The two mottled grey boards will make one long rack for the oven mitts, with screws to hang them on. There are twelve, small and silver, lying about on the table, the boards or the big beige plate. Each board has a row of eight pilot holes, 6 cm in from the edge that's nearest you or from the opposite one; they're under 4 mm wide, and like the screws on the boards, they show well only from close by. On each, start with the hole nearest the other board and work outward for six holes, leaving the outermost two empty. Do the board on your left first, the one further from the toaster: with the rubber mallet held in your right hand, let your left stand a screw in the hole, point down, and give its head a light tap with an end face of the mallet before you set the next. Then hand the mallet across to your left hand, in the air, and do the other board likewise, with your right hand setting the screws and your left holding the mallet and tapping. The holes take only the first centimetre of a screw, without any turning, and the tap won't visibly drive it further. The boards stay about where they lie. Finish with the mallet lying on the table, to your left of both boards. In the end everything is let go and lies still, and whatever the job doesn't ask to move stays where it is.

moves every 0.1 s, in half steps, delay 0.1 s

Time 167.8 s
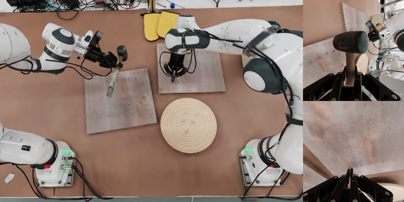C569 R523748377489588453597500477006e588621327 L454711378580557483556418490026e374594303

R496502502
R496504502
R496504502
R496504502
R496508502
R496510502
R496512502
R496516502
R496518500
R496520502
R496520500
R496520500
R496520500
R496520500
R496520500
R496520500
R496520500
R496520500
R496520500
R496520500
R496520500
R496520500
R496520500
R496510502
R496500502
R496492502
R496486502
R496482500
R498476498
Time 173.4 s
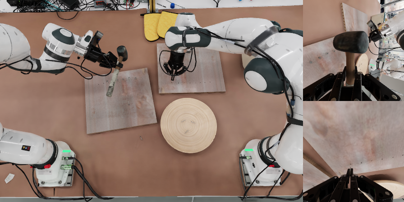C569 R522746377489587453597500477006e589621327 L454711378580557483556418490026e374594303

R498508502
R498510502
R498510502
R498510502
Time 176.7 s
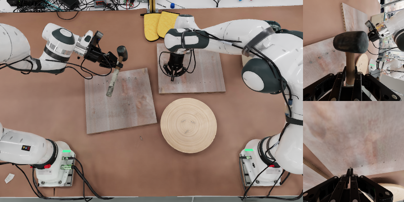C569 R522749377489587453597499477006e588622328 L454711378580557483556418490026e374594303

R498506500
R498510500
R498512500
R498512502
R498514502
R498512502
R498510502
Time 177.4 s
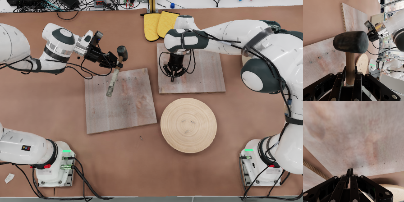C569 R522750377489587453597499477006e587623328 L454711378580557483556418490026e374594303

R498508502
R498506502
R498504502
hold
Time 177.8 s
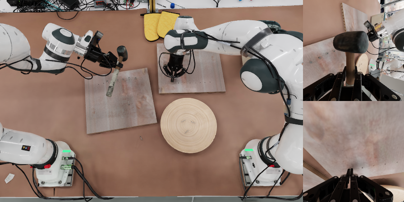C569 R522751377489587452597499477006e587623328 L454711378580557483556418490026e374594303

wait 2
R500498500
R500494500
R500492500500500500514
R500490500500500500512
R500474500500500500512
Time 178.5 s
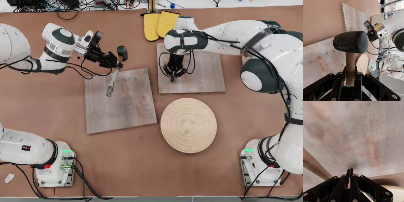C569 R522751378489587453597500477018e587623328 L454711378580557483556418490026e374594303

R500458500
R500440498
R504426494
R508420492 L522508494500504500490
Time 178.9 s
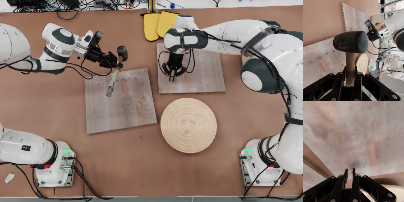C569 R520748379488588453597501477018e588622328 L454711378580557483556418490026e375594303

R510422490 L544514486500508500490
R520424496502498494500 L582526475500516500490
R528426500506494492500 L614540469500522500490
R546412512516482488500 L642552471500524500490
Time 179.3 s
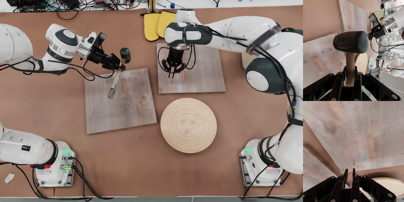C569 R519739379487588454598503478018e590618325 L461712373579557478555418487026e377595305

R564396523524472486500 L660560473502526500490
R576376527534458484500 L666564478500526500490
R582364529540450486500 L666566478500528500490
R586362519548440488505 L664566479500528500490
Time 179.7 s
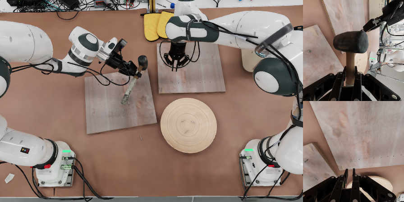C569 R526726386497594465600501495018e594612320 L483718365576557467553418479026e384601313

R590366507552434492505 L662566479502528500490
R588382493558426499507 L652566483502524500490e585588573
R586394479560420505500 L642566485502522500490e587590563
R582418457560414513500 L612562493502516500490
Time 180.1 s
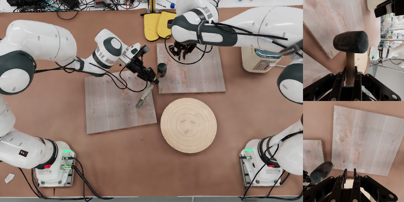C569 R533708391504600493595498530026e603600307 L504725359571556457549417472026e393610322

R577434437558412519500 L582560501502512502490
R569460415554410524500 L548546510502506502490
R561480397550408528500 L524534516
R549502380546408534506 L512522516
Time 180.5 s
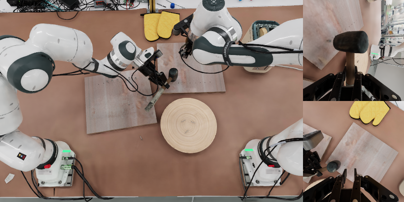C569 R539701386488597520573495568026e619591291 L514730358569556453547417470026e400617327

R539518368540408538506 L508516512
R525536356530412544507 L508514508
R513548348524412546500 L508514504
R499560338516412548500e691548600 L508514502
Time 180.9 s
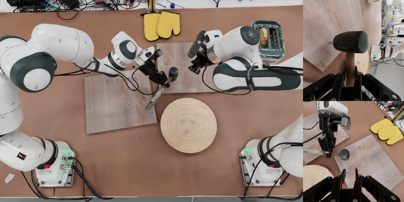C569 R543706372460588526539490592033e635590284 L514731359568557454548418469026e400618327

R486572326510408550500e713584660 L506512502
R476586308500406552500e720622700 L504506502
R466602288491402556500e720662726
R456612272483400558500e704690732
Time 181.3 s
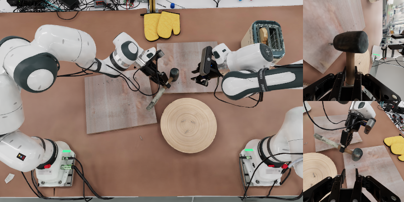C569 R544713361444581518511485598033e651595297 L515733359568557454548418469026e401619328

R446614259479400558500e678710728 L496496500
R438608261475406558500e642716711 L496496498
R434592275473416556500e606712687 L496498498
R434572305474432550505 L496498498
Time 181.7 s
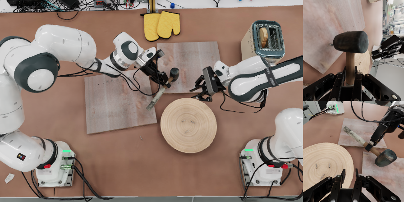C569 R543732338431571488472490595033e666612319 L515733360568557454548418469026e401619328

R437548347476448542505 L496498498
R449536396482464532500 L496498498
R459536428486474524500 L496498498
R468534452490482516500 L496498498
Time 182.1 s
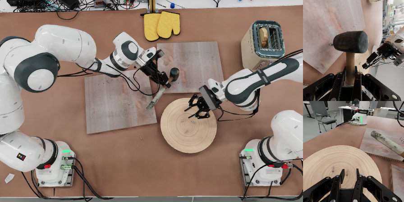C569 R538742322427559467454492588038e670630335 L515733360568557454548418469026e401619328

R472532460492488512500 L496498498
R474522466492490510500 L496498498
R476514468494492510500 L496498498
R476502470494494510500 L496498498
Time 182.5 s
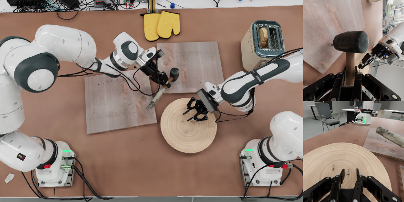C569 R537748321427558464451493587038e669636339 L515733360568557454548418469026e401619328

R476496468494494510500 L496498498
R478490468494496510500 L496498498
R478490468494496510500 L496498498
R478490468494496510500 L498498496
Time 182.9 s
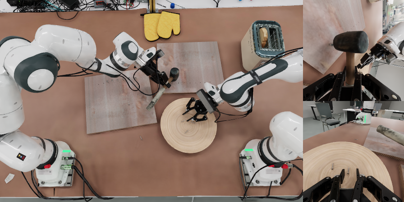C569 R537749321427558464451493587038e669638340 L515733360568557454548418469026e401619328

R478490468494496510500 L498498496
R480490470494496508500 L498496496
R484492478494498506500 L498496496
R490494486 L498496498
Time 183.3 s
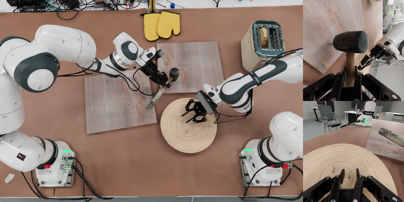C569 R535748318426555461450493586038e669641341 L514733360568557454548418469026e401619328

R498496496
hold
R506502506
R506502506
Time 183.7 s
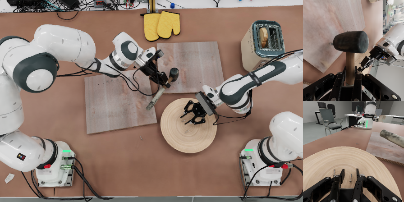C569 R534747316425553460450493586038e670643342 L514732359568558454549418469026e401619328

R506502506
R506502504
R506502504
R506502502
R506502502
R506502502
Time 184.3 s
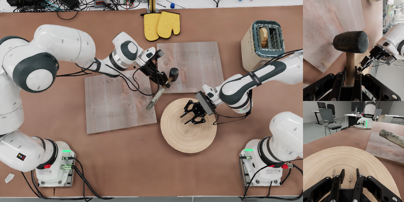C569 R534747317425553461450493586038e670643342 L514732359568557454549418469026e401619328

R506500502
R504500500
hold
R502498496
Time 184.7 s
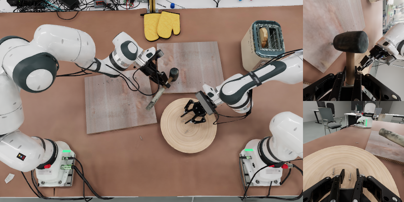C569 R534748318425554461450493586038e670642342 L514732359568557454548418469026e401619328

R500498494
R500498494
R500498494
R500498494
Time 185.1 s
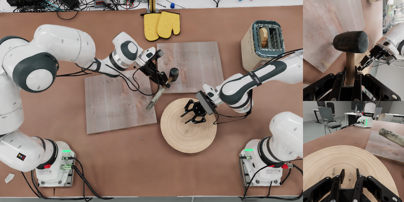C569 R534748317426554461450493586038e669641342 L514732359568557454548418469026e401619328

hold
hold
hold
hold
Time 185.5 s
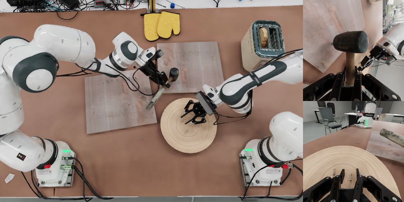C569 R534747317426554461450493586038e670641342 L514732359568557454548418469026e401619328

hold
R504504504500506502496
R508508508500510502500
R512512510500516502491
R512516508500518502495
R506512504498514504500
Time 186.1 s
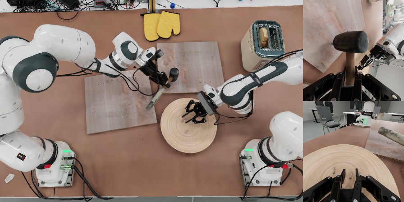C569 R536749318425556465453493588029e670642341 L514732359568557454548418469026e401619328

R498504500498510506500
R490500500498506506500
R488498500498506508500
R486498500498504508500
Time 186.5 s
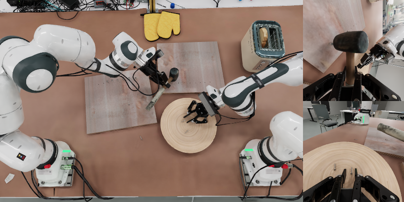C569 R538750318425557466455493589029e672642341 L514732359568557454548418469026e401619328

R486498500498504508500
R486498498498504508500
R488498498498504506500
R492498500
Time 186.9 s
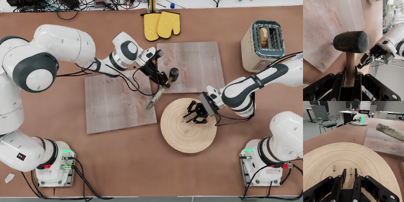C569 R537750318423555467457494590029e672644341 L514732359568557454548418469026e401619328

R496498500
hold
R502502504
R504502504
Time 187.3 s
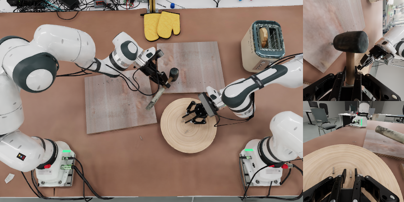C569 R536749318422553468458493591029e673647341 L514732359568557454548418469026e401619328

R504502502
R504502502
R504502502
R504502502
R504502502
R504502502
R504506500502498498489
R504508500502498498489
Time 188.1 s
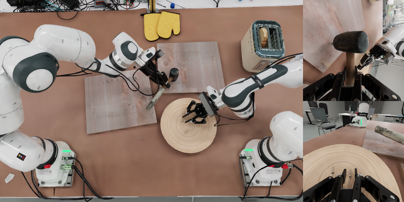C569 R536749318422553468458493591028e674647341 L514732359568557454549418469026e401619328

R504512498502498498490
R504516498
R502518498
R502520498
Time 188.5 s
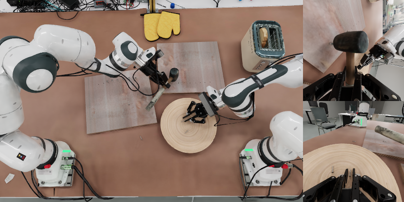C569 R536750319422553468458492590018e674647341 L514732359568557454548418469026e401619328

R500518498
R498514496
R496510496
R494508496
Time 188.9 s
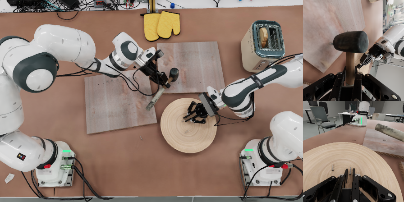C569 R537751319422554468458492590018e673647342 L514732359568557454548418469026e401619328

R494508496
R494508496
R496508496
R496506498
hold
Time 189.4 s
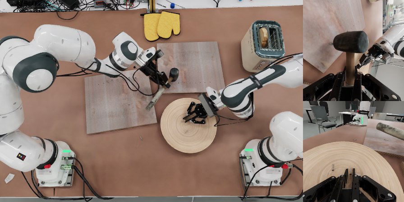C569 R536752318423554468457492590018e672648342 L514732359568557454548418469026e401619328

hold
hold
R498500500498500502482 L500544496504500500490
R498500500498500502482 L500588494508500500490
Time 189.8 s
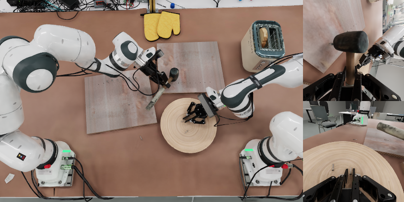C569 R536752318423554468457492590016e672648342 L514733359568557454548418469026e401620328

R498500500498500500484 L500584494506500502490
R498500496498500500494 L502564494
R498484496498500500494 L506496498
R498468496498500500494 L504442506
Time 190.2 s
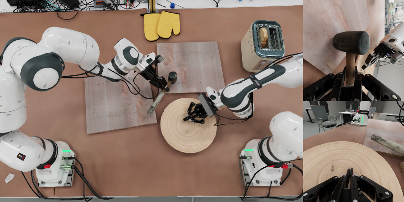C569 R536752319422554468457492590006e672648342 L514742358568558454547418467026e403623330

R498452496 L480436504
R500436496 L456436496
R510436512496506496494 L416442485500498506490
R522444526494510492494 L382450479498498508490
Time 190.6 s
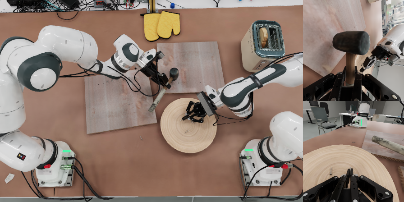C569 R533746320421552468458491590006e673646341 L514735361569557455546418466026e400620329

R537452558488522484494 L358458473498498508490
R545454582484530478494 L346462471500498506490
R551450608478538474494 L358470471
R555448625476544472494 L376476469
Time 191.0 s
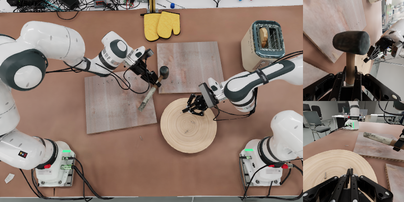C569 R535739331419553476471499596006e677639335 L497731361568557455547418467026e393613326

R557444635472548470494 L416482471
R559440637468552470494 L448484474
R559434631464554470494 L470486476
R561430627462558472494 L480486480
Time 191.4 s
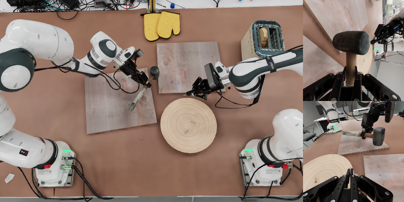C569 R541729354419558490499515599006e677627326 L489730359568558455548419467026e389608323

R559426617460560472494 L482486482
R559424611458564474494 L482486482
R555424599452566474494 L482486484
R551426590450568476494 L486488488
